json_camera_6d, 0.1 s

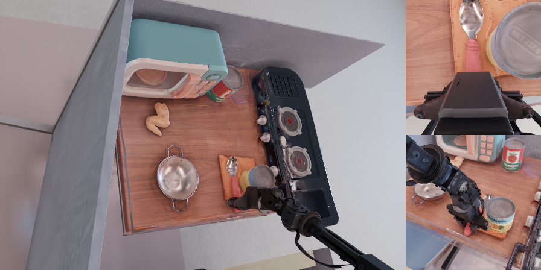R 83 157 879, -49 10 86, 87 8 49, 23. Camera 742, 49 -32 -81
{"arm": {"position": [0.083, 0.157, 0.879], "rotation": [0.019, -0.992, 0.122, 0.869, 0.077, 0.489], "gripper": 0.023}}

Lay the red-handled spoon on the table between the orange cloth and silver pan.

{"arm": {"position": [0.088, 0.152, 0.871], "rotation": [0.021, -0.993, 0.117, 0.870, 0.076, 0.487], "gripper": 0.000}}
